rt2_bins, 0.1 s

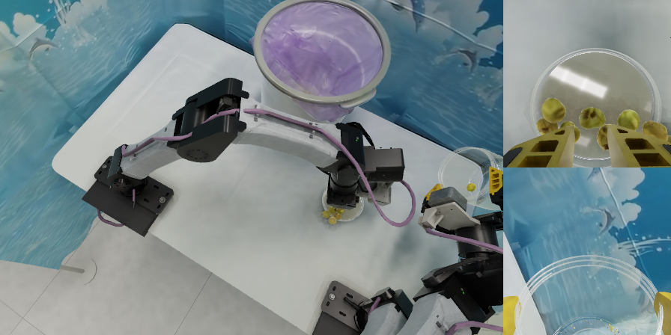R 271 -318 226, 93 37 -4, 19 -38 91, 93. L 220 -154 38, 10 -22 -97, -95 -31 -3, 23. Camera -99 -69 758, 35 18 -92, 49 -87 1

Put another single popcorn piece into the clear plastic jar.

0 128 128 128 128 128 128 24 127 127 124 127 129 128 196
